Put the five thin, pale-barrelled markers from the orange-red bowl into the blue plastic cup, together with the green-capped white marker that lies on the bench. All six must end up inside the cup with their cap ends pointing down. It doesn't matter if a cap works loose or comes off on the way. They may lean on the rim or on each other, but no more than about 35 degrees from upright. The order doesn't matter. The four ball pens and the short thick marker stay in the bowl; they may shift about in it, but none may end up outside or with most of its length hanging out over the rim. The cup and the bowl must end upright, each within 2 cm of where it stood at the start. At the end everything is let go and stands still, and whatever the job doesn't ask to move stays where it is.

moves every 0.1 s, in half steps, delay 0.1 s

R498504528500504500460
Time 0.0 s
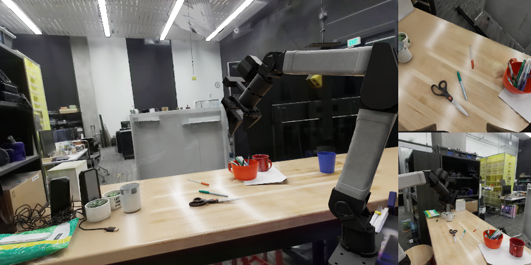C506 R530522428452567557575499566074

R496508557498508499460
R495514585498512499471
R495522599498514499493
R498528592498512499511
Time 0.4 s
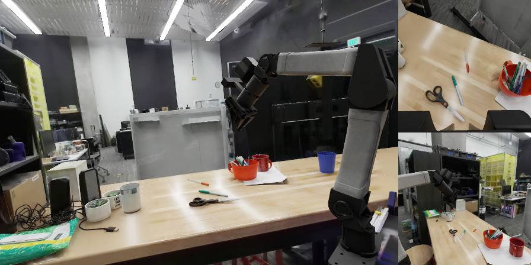C506 R530523436455567559579499561028

R501526589498510499500
R505524588498510501500
R508526591498510501500
R512532590498508499500
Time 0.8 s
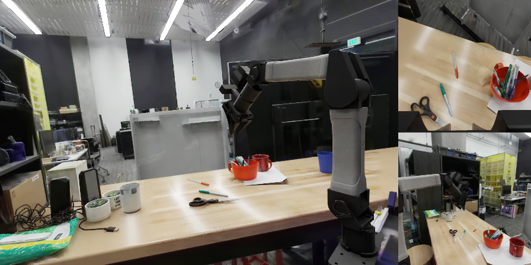C506 R531526449459568561583499556031

R513536590498508499500
R515538587498508499500
R520540584498508499500
R524542585498508499500
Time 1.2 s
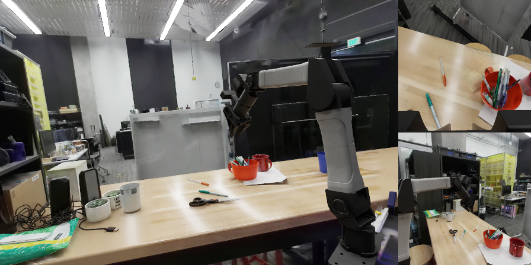C506 R534531464465569563587500549031

R526544584498508499500
R530548583498508499500
R534550580498508499500
R535552577496508499500
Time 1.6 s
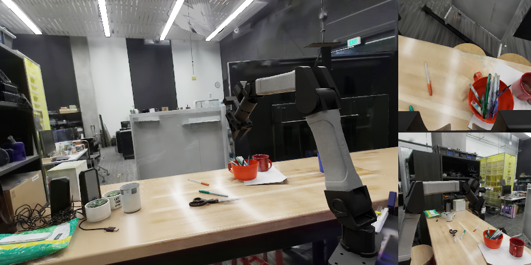C506 R538537477469569565590499543031

R536554575496508501500
R538556574498508501500
R540560572496506499500
R534560567498506499500
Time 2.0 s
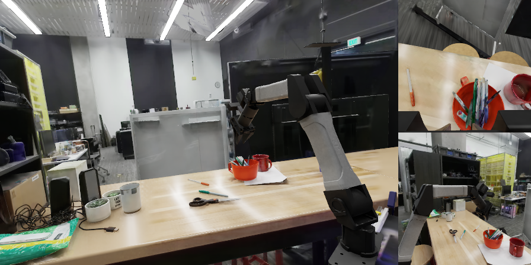C506 R544544488473570566593500537031

R527556563
R521550550498502501500
R515542544
R512534536498500501500
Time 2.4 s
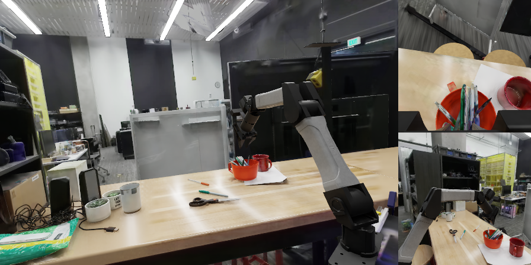C506 R549551497476571567594500534031

R510532528
R509532524498500499500
R508534521
R508536521
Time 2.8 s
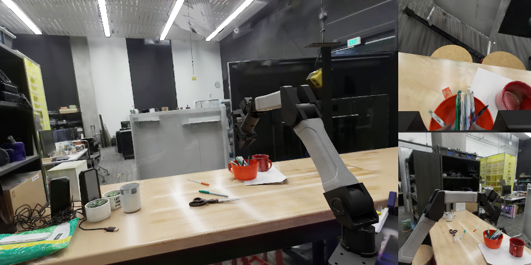C506 R550552501476570568594500533031

R510536520496500499500
R510536520
R511534518
R508530512
